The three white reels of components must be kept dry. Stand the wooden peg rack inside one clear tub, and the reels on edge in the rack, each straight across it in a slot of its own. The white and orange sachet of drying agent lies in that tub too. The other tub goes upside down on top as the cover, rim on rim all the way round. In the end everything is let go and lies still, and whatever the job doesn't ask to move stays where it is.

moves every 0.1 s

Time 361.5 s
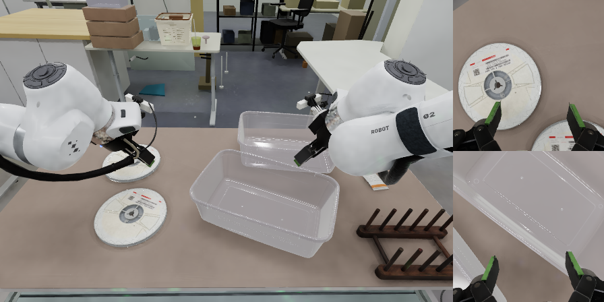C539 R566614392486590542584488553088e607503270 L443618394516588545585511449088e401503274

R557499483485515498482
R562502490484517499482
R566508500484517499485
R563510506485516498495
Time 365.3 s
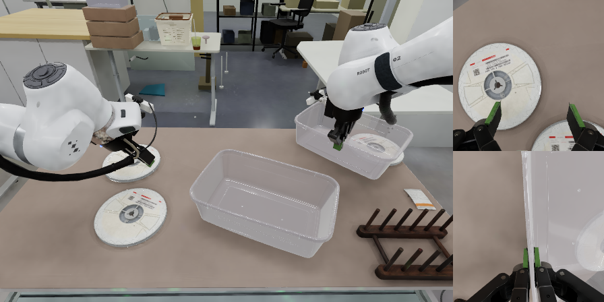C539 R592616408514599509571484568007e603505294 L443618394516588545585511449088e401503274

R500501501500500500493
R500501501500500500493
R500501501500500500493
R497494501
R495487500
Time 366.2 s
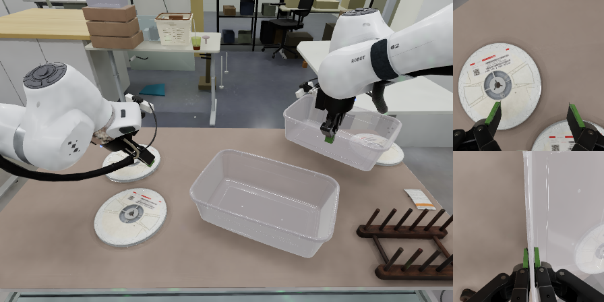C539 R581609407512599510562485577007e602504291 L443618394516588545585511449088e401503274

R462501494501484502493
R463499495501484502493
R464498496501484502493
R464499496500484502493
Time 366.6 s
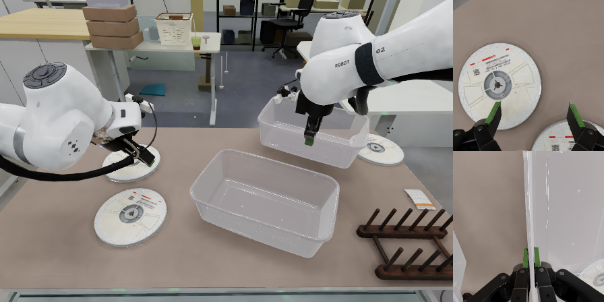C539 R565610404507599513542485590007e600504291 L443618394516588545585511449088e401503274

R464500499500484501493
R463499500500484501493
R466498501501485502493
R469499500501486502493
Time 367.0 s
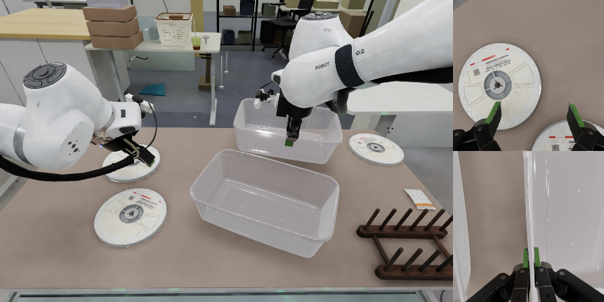C539 R552610404503599514523486596007e598505293 L443618394516588545585511449088e401503274

R477503501500489501493
R482506502500492501493
R490510502500496501493
R494511501
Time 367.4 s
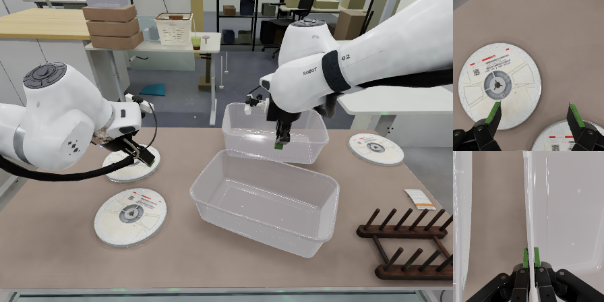C539 R544614405500599514511486598007e596506297 L443618394516588545585511449088e401503274

R497511500501499500493
R498509500
R500504500501499500525
R501503499500500500525
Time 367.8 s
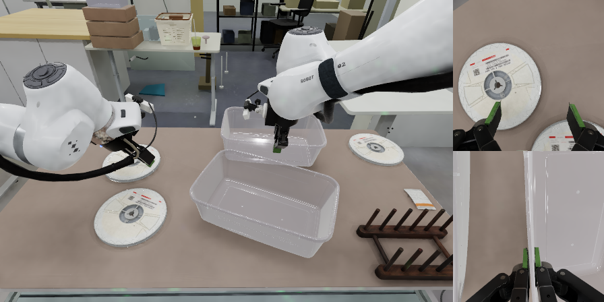C539 R543618405500599514510486599013e595506298 L443618394516588545585511449088e401503274

R500502499500500500524
R500499500501500500515
R500498500500500500507
hold
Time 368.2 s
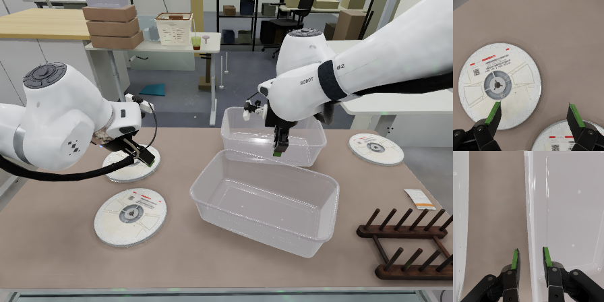C539 R544618405500599514510486599032e595506299 L443618394516588545585511449088e401503274

hold
hold
hold
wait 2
R500492498
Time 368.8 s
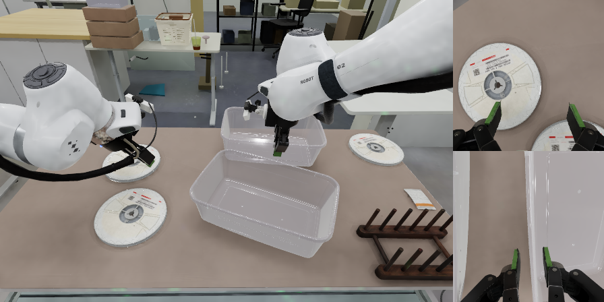C539 R544618405500599514510486599032e595506298 L443618394516588545585511449088e401503274

R500483497
R500467495
R501459494
R511464491500504501500
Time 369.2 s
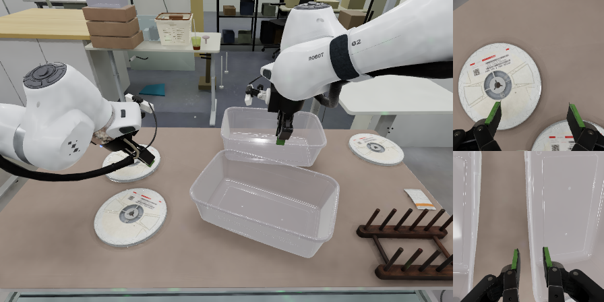C539 R544604402500599514512486598032e598505291 L443618394516588545585511449088e401503274

R520474490499508501500
R539489488499515501500
R549496486498520502500
R559500483498522502500
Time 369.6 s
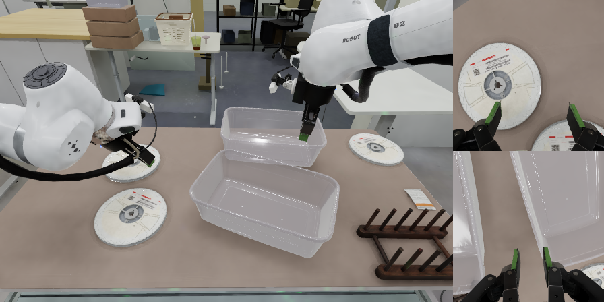C539 R559599398501599512532488594032e602503282 L443618394516588545585511449088e401503274

R560500482498523502500
R561503482498524502500
R561507482498525502500
R560512483499525502538
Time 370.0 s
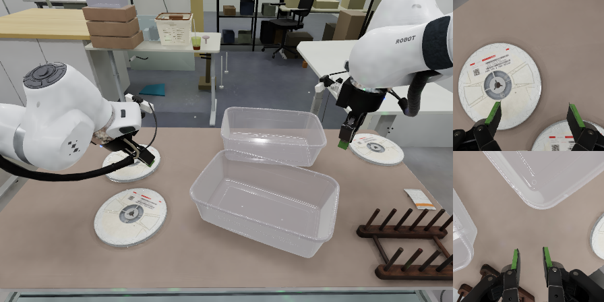C539 R589601390502600508568493573034e607503270 L443618394516588545585511449088e401503274

R559513484499525501538
R560517484499525501535
R560519484498524501526
R559521485498524502518
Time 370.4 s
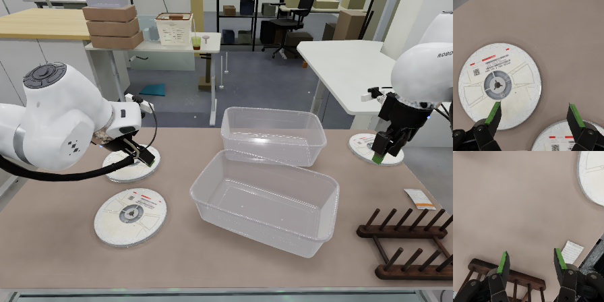C539 R614608382502600504590496542065e608503266 L443618394516588545585511449088e401503274

R557522486498524501509
R553522488499522501500
R548523489499520501500
R538518491499516501500
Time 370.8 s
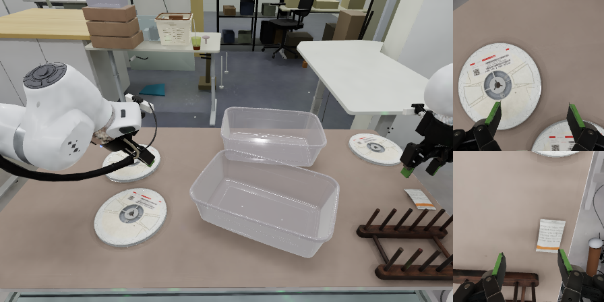C539 R636616376500600501599499511071e609503269 L443618394516588545585511449088e401503274

R531515493499513500500
R520510497499509500500
R515508498500506500500
R507503500
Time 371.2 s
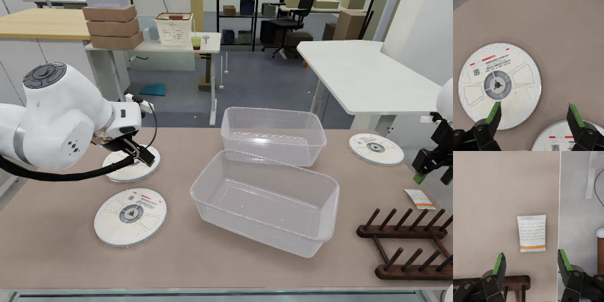C539 R644620374500600500600500499071e609503272 L443618394516588545585511449088e401503274

R502501501
hold
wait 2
R501508501
R501516500
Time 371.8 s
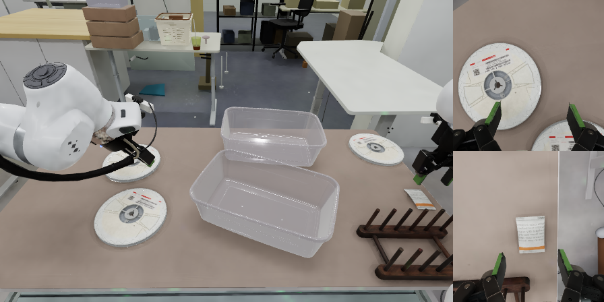C539 R644621374500600500600500498071e610503272 L443618394516588545585511449088e401503274

R502527500
R501531501
R501526502
R500519502
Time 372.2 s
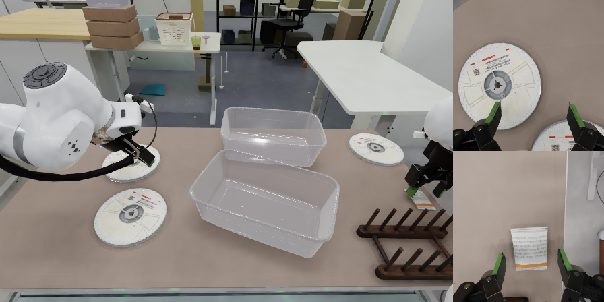C539 R645633374501600500600499498071e611503280 L443618394516588545585511449088e401503274

R500511501
R500510500
R500507500500500500460
R500504501500500500460
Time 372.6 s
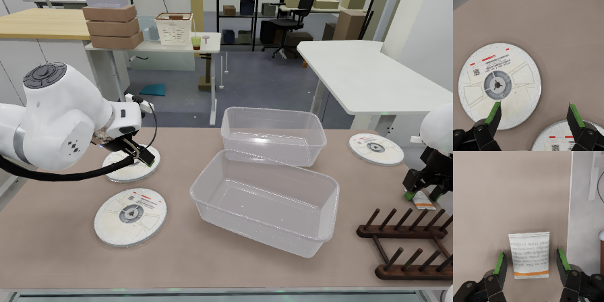C539 R645637374501600500600499498068e612503283 L443618394516588545585511449088e401503274

R500500501500500500460
R500500500500500500460
R500502499499500500460
R500502499499500500460
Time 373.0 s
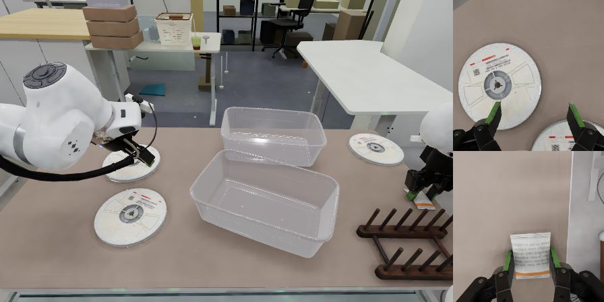C539 R645636374500600500600500499049e612503283 L443618394516588545585511449088e401503274

R500502499499500500460
R500502499
R500502499
R500502499
R500495499
R500487499
R493476499500497500490
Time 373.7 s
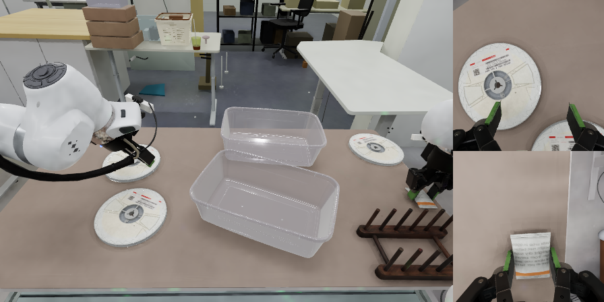C539 R644633374500600500600500499049e611503280 L443618394516588545585511449088e401503274

R486470498500494500490
R472466495500489500490
R464465494500486500490
R455463493500484500490
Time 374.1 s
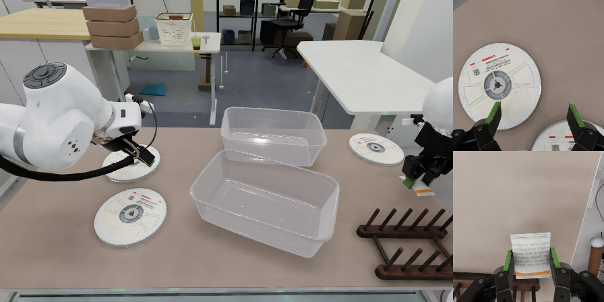C539 R634621373500600500599500514049e609503269 L443618394516588545585511449088e401503274

R453463492500482500490
R448470492499482500490
R445476492499482501490
R442484492500482501490
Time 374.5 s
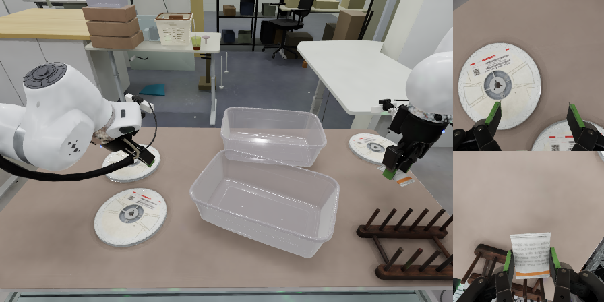C539 R609608370500600500590500544049e609505256 L443618394516588545585511449088e401503274

R442487492500482500490
R441491491500482500490
R440493492500482500490
R441496492500483501490
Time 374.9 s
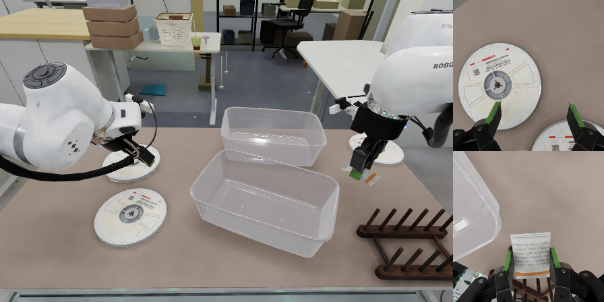C539 R584605367500600501574499567049e610506254 L443618394516588545585511449088e401503274

R441497492499483501490
R440499493499483500490
R440499494500483500490
R440499493500483500490
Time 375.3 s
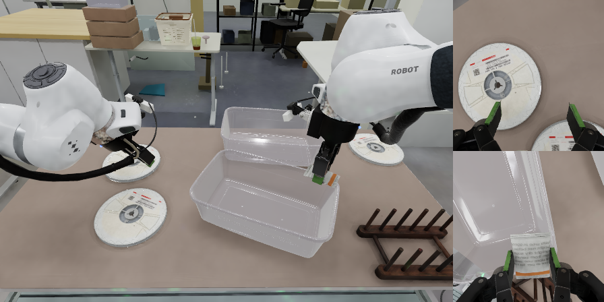C539 R559605363501600500554499584049e609505260 L443618394516588545585511449088e401503274

R441499493500483501490
R447499495499485501490
R452499496499486500490
R463498497500489500490
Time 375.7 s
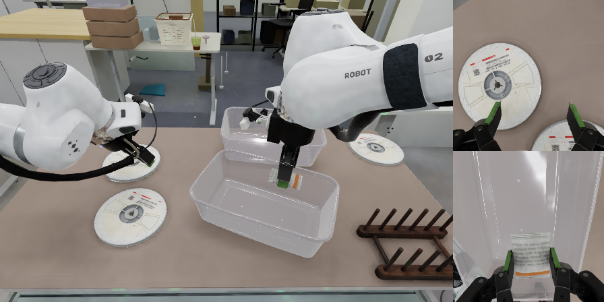C539 R539605361500600500536500593049e606503267 L443618394516588545585511449088e401503274

R469498496500491500490
R480499497500494500490
R485499499500496500490
R493499501
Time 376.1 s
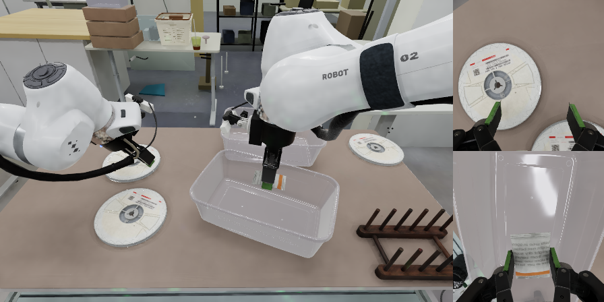C539 R529605359500600500526500597049e603503271 L443618394516588545585511449088e401503274

R498498501
hold
hold
R500507500
R500515501
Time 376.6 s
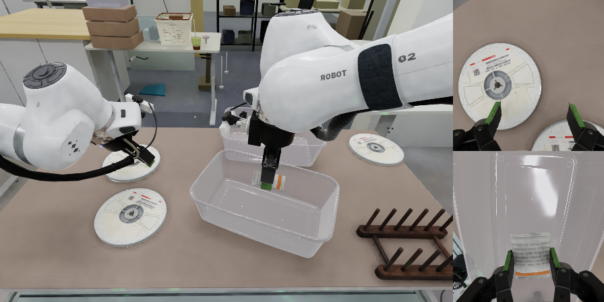C539 R529606359500600500526500597049e603503273 L443618394516588545585511449088e401503274

R498531501
R497541501
R498545501
R499544501
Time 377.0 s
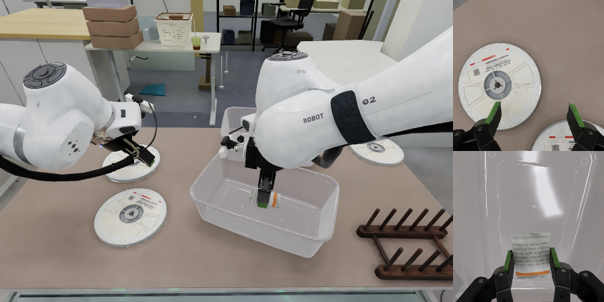C539 R529623359500600499526500597049e599503279 L443618394516588545585511449088e401503274

R500535501
R499530501
R499518501
R499512501
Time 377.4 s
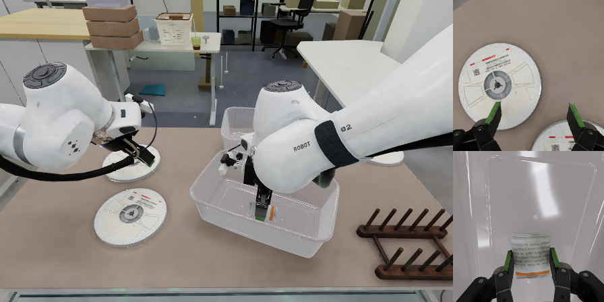C539 R528634359500600500526500597049e595504285 L443618394516588545585511449088e401503274

R500504501500500500516
R500502501500500500516
R500501501500500500516
R499500500500500500510
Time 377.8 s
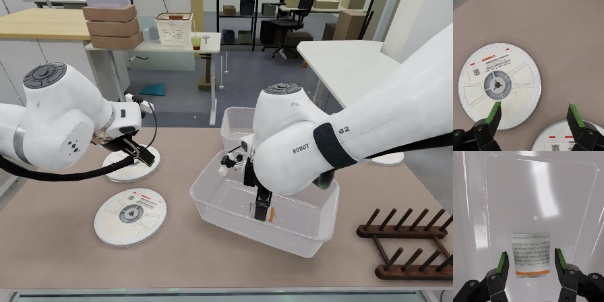C539 R529635360500600500526500597064e595504286 L443618394516588545585511449088e401503274

hold
hold
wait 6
R500492500
R500484500
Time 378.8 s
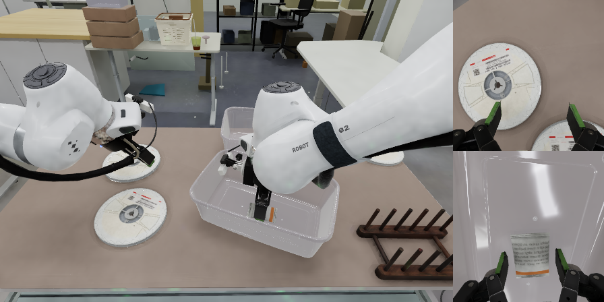C539 R528634360500600500526500597065e595504285 L443618394516588545585511449088e401503274

R501465499
R501452498
R502443498
R504444498
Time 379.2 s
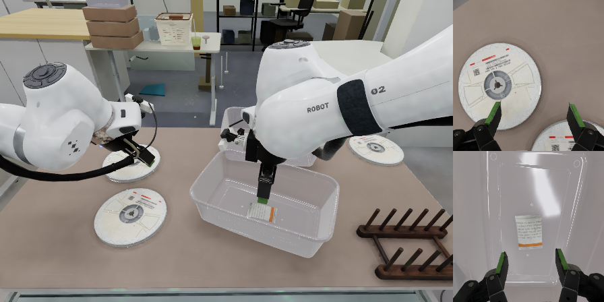C539 R528616360500600500526500597065e600503276 L443618394516588545585511449088e401503274

R515457496499499500471
R525468494500497500471
R543485490500496500474
R555495488500495501484
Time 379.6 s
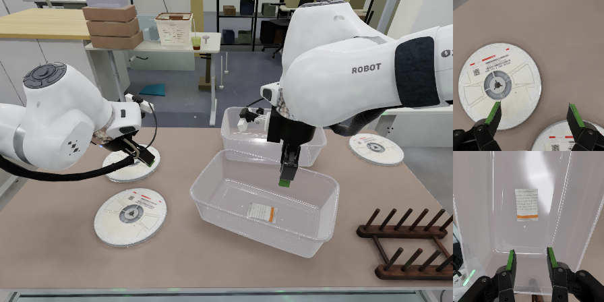C539 R542602358501600500522500598040e609504263 L443618394516588545585511449088e401503274

R564502487500494501493
R565502487500494501500
R564502486500494500500
R564502487500494500500
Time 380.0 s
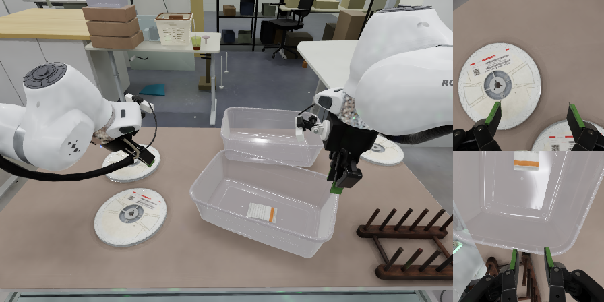C539 R569602353501600500514500599036e619510247 L443618394516588545585511449088e401503274

R565502487500494501500
R564502487500494501500
R559502488500494501500
R553502489500494500500
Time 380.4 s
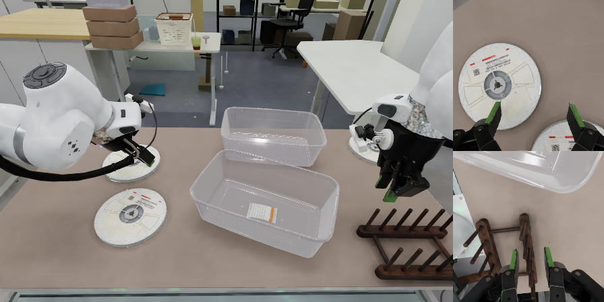C539 R595603348500600500506500600036e624518233 L443618394516588545585511449088e401503274

R543502492500496500500
R535502493500497501500
R522502494500497501500
R516502496
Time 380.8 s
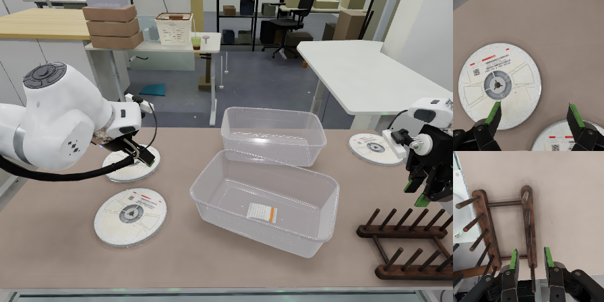C539 R608603345500600500502500600036e624522227 L443618394516588545585511449088e401503274

R506501498
R501501499
R498501499
R498501499
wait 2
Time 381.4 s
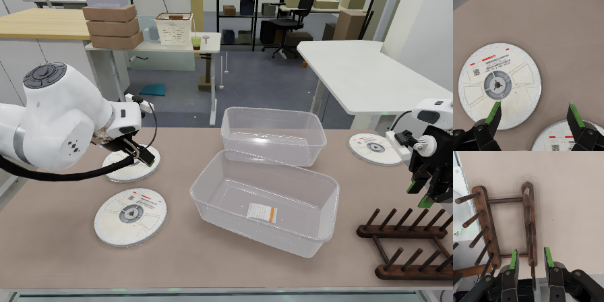C539 R609604345500600500502500600036e624522226 L443618394516588545585511449088e401503274

hold
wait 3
R500506500500499500494
R500513500500499500494
R500522500
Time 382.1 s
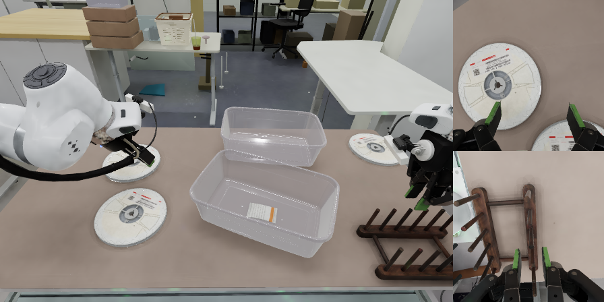C539 R609606345499600500501500600030e624523226 L443618394516588545585511449088e401503274

R501527501
R502527501
R503525502
R503517502
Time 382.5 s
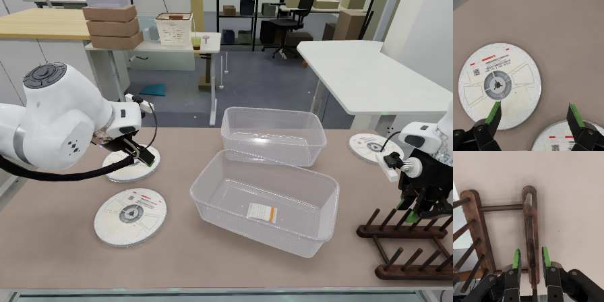C539 R609617345499600500501500600030e624520229 L443618394516588545585511449088e401503274

R502512501
R502505501500500499470
R502503501500500499470
R502502501500500499473
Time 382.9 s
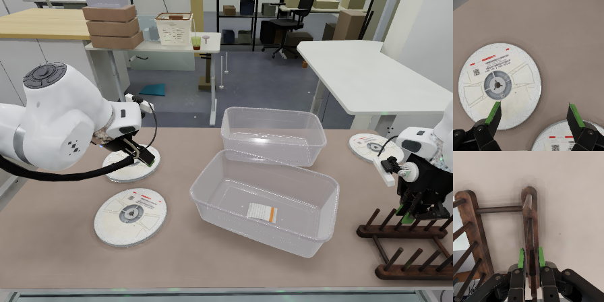C539 R609620345499600500500500600013e623520230 L443618394516588545585511449088e401503274

R502501501500500499483
R502501501500500499491
R502501500500500499492
R502501500500501499492
hold
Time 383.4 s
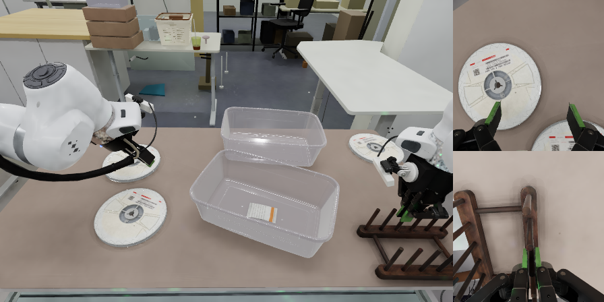C539 R609620345500600500501500600009e623520230 L443618394516588545585511449088e401503274

Re503500501
Re504500501
hold
hold
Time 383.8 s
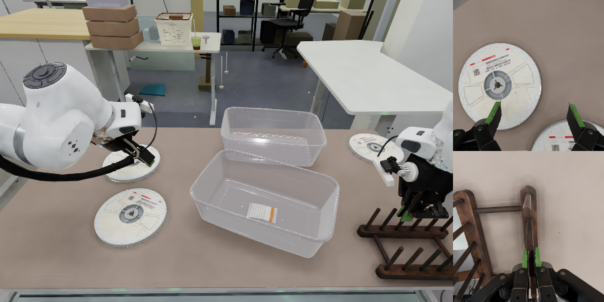C539 R609620345500600500501500600009e624520230 L443618394516588545585511449088e401503274

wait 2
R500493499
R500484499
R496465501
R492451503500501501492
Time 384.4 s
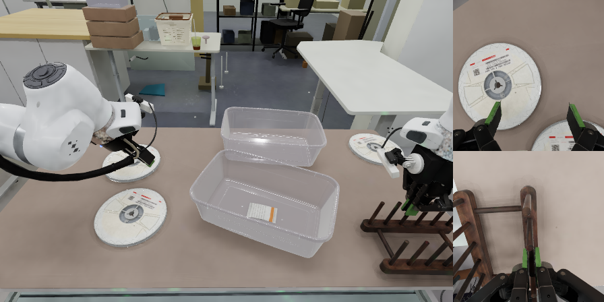C539 R609614345501600501501499600009e625521228 L443618394516588545585511449088e401503274

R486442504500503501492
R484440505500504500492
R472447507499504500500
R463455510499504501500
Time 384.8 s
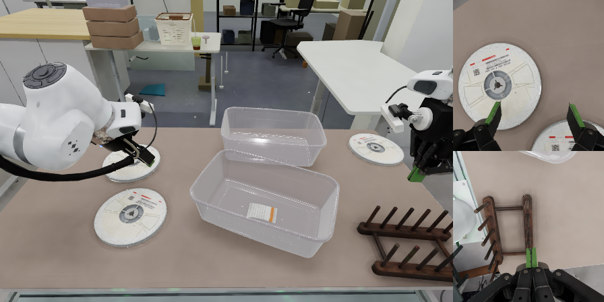C539 R600589348500600501507499600000e625521229 L443618394516588545585511449088e401503274

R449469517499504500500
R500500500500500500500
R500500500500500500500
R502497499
